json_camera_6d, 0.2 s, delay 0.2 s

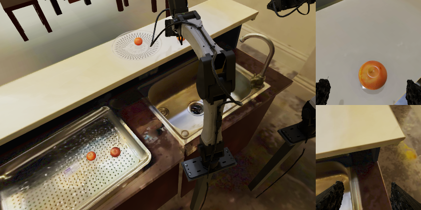R 515 -443 906, -24 -20 95, 94 -30 18, 51. L 99 -339 919, 10 -26 96, 99 1 -10, 79. Camera 814, -6 -63 -77
{"right": {"position": [0.515, -0.443, 0.906], "rotation": [-0.247, -0.933, -0.260, 0.938, -0.298, 0.175], "gripper": 0.051}, "left": {"position": [0.099, -0.339, 0.919], "rotation": [-0.014, -0.965, -0.260, 0.995, 0.012, -0.100], "gripper": 0.079}}

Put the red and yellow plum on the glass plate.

{"right": {"position": [0.515, -0.443, 0.906], "rotation": [-0.247, -0.934, -0.259, 0.938, -0.297, 0.176], "gripper": 0.051}, "left": {"position": [0.102, -0.335, 0.922], "rotation": [0.001, -0.967, -0.254, 0.994, 0.030, -0.107], "gripper": 0.080}}
